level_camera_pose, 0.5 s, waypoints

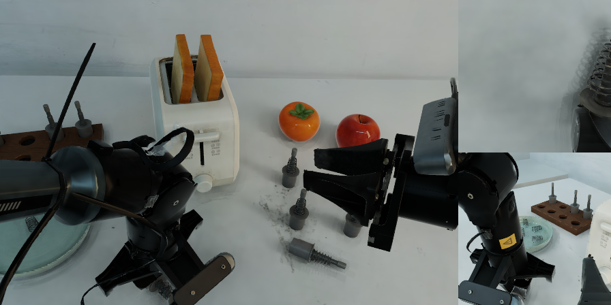R 102 281 279, -88 18 44, 45 0 89, 29. L -94 478 271, -14 98 13, -72 0 -70, 24. Camera 507, 1 68 73, 100 -2 0
R526570320412518544545500589029 L477619318486598513428500430024

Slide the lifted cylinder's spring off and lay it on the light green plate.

R526570320412518544545500589030 L478621316482597518427500431040
